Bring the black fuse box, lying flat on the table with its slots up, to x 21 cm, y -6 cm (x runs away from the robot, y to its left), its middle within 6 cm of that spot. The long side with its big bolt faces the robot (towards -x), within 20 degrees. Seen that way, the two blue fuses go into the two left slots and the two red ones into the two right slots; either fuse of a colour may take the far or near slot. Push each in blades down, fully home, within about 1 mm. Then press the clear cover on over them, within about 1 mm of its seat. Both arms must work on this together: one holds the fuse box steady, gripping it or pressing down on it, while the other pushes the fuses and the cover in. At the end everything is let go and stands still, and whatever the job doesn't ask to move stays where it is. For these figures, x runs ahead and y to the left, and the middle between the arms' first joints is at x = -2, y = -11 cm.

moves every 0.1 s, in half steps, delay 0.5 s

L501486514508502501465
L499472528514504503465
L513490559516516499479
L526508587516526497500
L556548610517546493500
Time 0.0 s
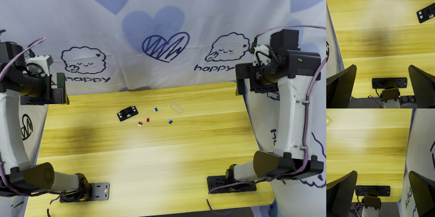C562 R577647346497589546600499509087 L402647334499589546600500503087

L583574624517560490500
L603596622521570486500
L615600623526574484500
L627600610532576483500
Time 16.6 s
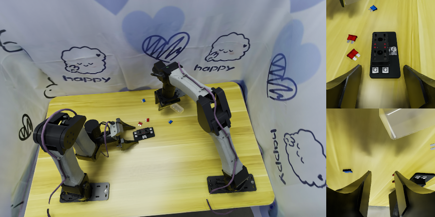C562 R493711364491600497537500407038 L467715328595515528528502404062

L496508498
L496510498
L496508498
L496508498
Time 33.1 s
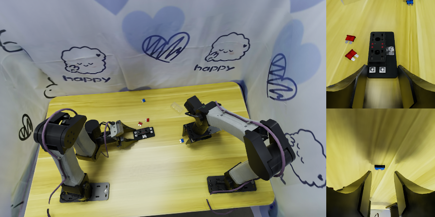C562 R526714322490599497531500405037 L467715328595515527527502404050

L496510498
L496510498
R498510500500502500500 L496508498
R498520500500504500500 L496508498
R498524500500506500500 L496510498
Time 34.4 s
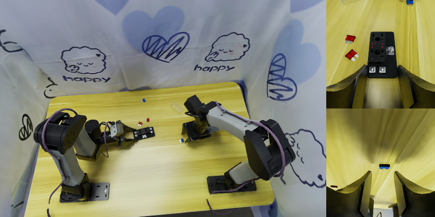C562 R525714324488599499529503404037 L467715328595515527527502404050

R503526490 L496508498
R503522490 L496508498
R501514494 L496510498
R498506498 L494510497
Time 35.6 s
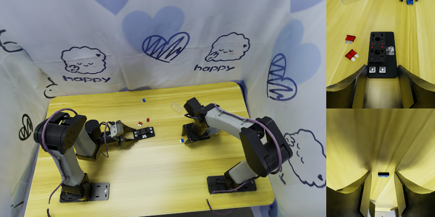C562 R525718324489599498527501404037 L467715328595515527527502404050

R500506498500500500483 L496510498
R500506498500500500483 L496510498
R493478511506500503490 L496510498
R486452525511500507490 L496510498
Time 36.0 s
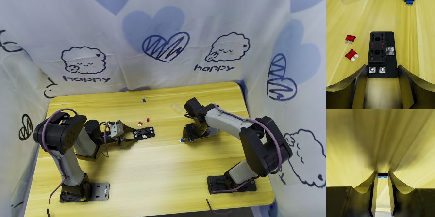C562 R525718324489599498527501404018 L467715328595515527527502404050

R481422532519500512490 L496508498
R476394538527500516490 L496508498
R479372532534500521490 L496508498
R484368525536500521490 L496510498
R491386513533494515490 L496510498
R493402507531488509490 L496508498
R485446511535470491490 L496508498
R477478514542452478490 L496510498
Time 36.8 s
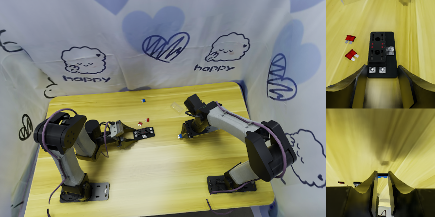C562 R523711328484599506526510404018 L467715328595515527527502404050

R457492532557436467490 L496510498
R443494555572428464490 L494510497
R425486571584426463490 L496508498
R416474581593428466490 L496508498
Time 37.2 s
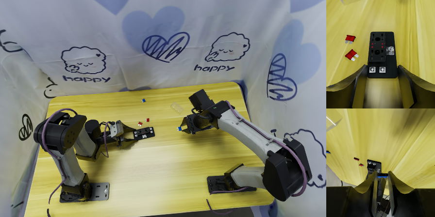C562 R521697330476595521526527407018 L467715328595515527527502404050

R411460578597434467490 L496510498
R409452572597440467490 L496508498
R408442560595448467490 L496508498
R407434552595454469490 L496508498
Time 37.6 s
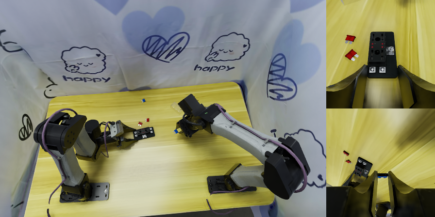C562 R516699330483593533558537427018 L467715328595515527527502404050

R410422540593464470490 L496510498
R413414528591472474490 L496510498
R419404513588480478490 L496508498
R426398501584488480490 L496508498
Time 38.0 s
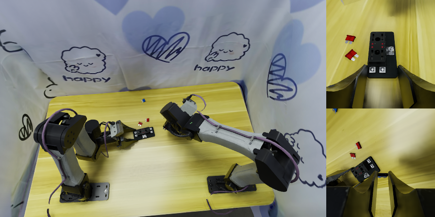C562 R502699335479577560584545471018 L467715328595515527527502404050

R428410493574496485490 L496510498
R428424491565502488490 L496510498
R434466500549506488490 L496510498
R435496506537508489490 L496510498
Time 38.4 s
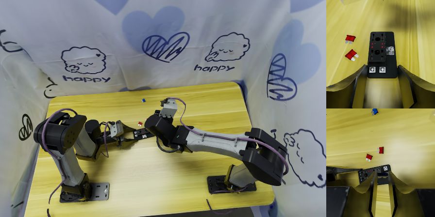C562 R488694337472553580594534510018 L467715328595515527527502404050

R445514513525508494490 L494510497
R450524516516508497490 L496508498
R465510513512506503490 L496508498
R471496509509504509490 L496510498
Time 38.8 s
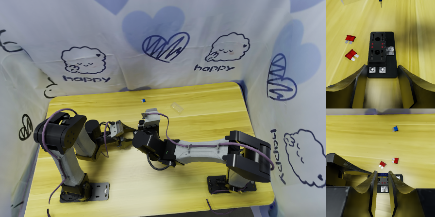C562 R476690332469530590595514528018 L467715328595515527527502404050

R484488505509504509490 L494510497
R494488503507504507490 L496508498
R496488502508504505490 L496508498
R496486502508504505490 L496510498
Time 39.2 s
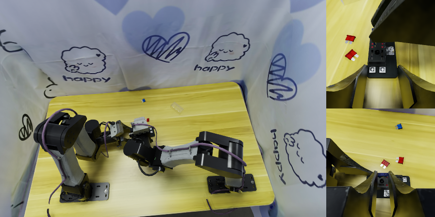C562 R471701333474526593596500527018 L467715328595515527527502404050

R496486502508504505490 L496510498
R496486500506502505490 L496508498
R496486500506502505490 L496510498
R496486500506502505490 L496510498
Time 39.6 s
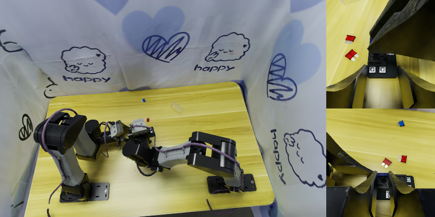C562 R470704333474526593596499527018 L467715328595515527527502404050

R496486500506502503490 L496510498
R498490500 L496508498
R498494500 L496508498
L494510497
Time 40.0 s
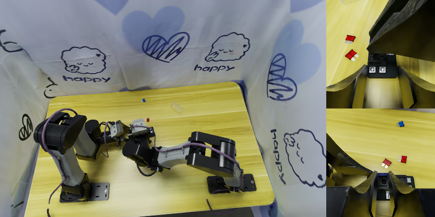C562 R470704333474525593596500527018 L467715328595515527527502404050

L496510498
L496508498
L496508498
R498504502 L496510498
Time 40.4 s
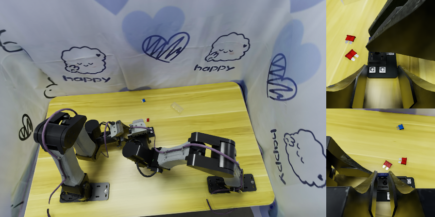C562 R469702333475522594597500526018 L467715328595515527527502404050

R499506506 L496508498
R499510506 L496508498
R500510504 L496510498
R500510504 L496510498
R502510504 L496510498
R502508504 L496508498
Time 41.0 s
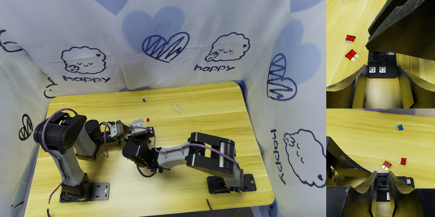C562 R469702333475522594597500526018 L467715328595515527527502404050

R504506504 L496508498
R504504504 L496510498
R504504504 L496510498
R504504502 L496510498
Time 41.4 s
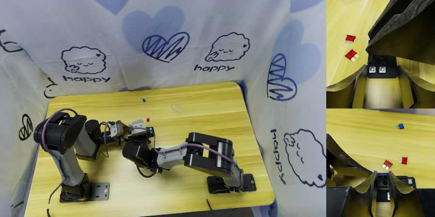C562 R469704334475522594597500526018 L467715328595515527527502404050

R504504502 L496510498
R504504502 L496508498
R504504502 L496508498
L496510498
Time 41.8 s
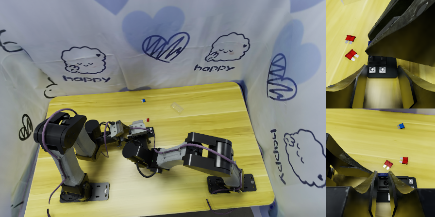C562 R469704334475522594597500526018 L467715328595515527527502404050

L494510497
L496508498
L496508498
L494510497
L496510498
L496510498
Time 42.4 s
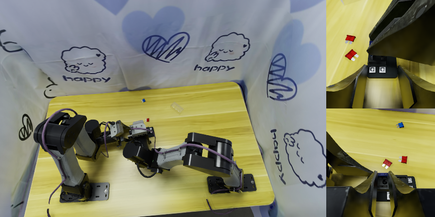C562 R469705333475522594597500526018 L467715328595515527527502404050

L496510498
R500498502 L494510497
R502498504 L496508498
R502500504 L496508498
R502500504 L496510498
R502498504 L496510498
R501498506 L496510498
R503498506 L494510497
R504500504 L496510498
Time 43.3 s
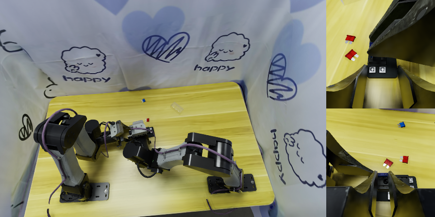C562 R469705333474522594596500527018 L467715328595515527527502404050

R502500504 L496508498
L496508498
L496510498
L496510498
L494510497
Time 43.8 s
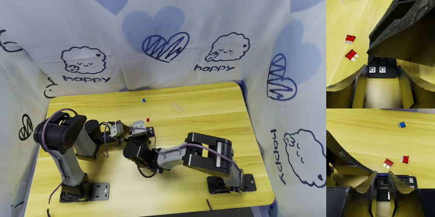C562 R469705333474522594596500527018 L467715328595515527527502404050

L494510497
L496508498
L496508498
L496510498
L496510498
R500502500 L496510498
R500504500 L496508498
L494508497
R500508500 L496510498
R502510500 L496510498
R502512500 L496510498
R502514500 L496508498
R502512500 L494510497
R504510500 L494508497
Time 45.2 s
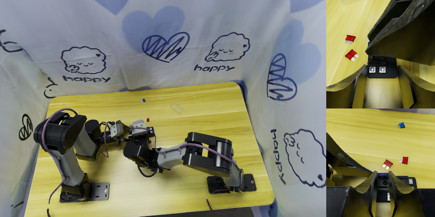C562 R469705334474522594596500526018 L467715328595515527527502404050

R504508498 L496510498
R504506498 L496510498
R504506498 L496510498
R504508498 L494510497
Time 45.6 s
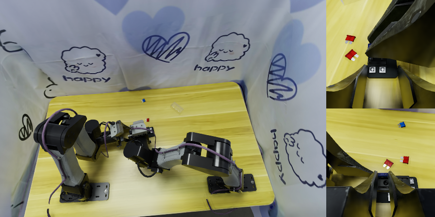C562 R469706334474522594596501526018 L467715328595515527527502404050

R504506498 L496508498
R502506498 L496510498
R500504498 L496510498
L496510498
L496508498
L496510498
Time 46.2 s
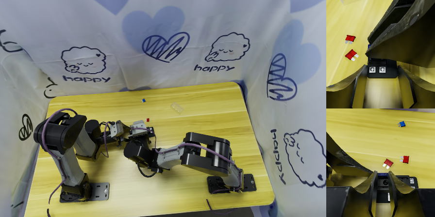C562 R469706334474522594596501526018 L467715328595515527527502404050

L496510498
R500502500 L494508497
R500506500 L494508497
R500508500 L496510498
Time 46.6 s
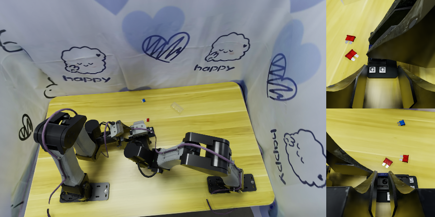C562 R469707334474522594596500526018 L467715328595515527527502404050

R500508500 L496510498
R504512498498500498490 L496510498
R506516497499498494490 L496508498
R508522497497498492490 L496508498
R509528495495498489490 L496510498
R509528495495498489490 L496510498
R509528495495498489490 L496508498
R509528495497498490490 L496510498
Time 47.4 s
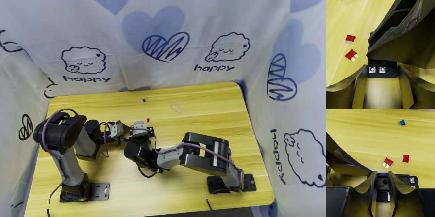C562 R469707334474522594596501526018 L467715328595515527527502404050

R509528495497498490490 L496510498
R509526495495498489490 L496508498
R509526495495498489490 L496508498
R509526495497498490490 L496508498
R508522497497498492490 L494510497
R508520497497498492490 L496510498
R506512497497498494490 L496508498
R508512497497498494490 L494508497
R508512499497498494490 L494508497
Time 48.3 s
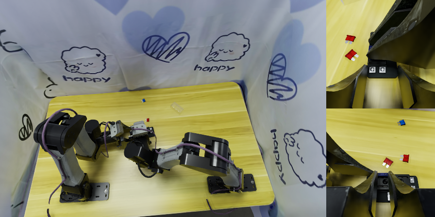C562 R469707334474522594597500526018 L467715328595515527527502404050

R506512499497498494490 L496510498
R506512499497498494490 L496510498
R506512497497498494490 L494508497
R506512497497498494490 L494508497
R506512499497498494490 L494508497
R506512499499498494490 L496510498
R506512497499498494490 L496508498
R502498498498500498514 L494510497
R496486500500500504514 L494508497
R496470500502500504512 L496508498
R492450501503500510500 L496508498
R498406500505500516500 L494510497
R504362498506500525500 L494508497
